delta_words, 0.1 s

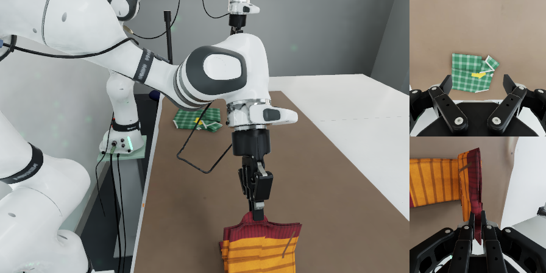R 100 382 372, 7 85 -53, 15 -53 -84, 12. L 135 253 1225, -4 100 -1, 8 -1 -100, 88. Camera 595, 0 49 87, 100 0 0

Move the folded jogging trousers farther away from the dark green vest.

R right 3 down 24 away 32 tipnear 7 tipright 2 close 11 L right 0
